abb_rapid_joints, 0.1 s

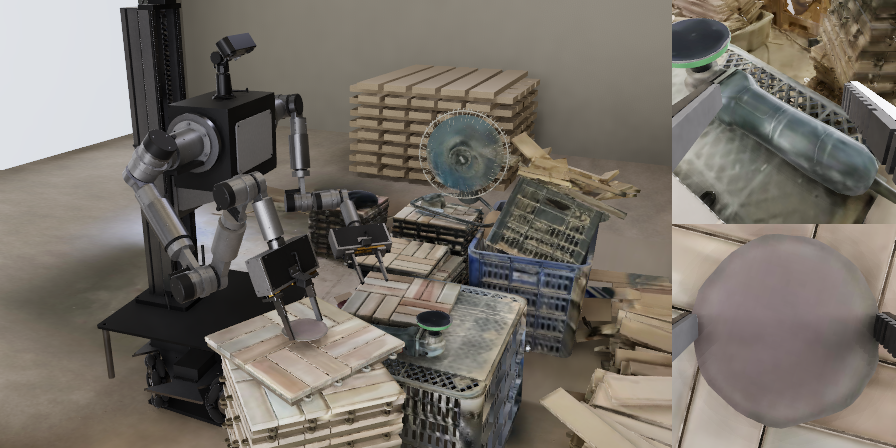R joints 141 -67 -70 -96 6 129 -11, 454 -524 239, 37 -9 -93, -25 -97 -1, 88. L joints -99 -103 146 -92 4 46 -4, 475 -99 165, 53 -72 -46, -81 -59 -1, 60. Camera 943 -1676 918, -32 88 -34, 94 34 0
T_ROB_R: MoveAbsJ [140.8,-67.3,-70.1,-96.1,5.6,128.8,-11.4], vmax, fine, tool0;
T_ROB_R: g_MoveTo 88.5;
T_ROB_L: MoveAbsJ [-99.3,-103.5,146.2,-92.5,4.2,45.9,-4.3], vmax, fine, tool0;
T_ROB_L: g_MoveTo 59.8;

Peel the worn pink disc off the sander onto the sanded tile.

T_ROB_R: MoveAbsJ [140.5,-67.3,-70.0,-96.0,5.7,128.5,-11.3], vmax, fine, tool0;
T_ROB_R: g_MoveTo 76.4;
T_ROB_L: g_MoveTo 60.2;
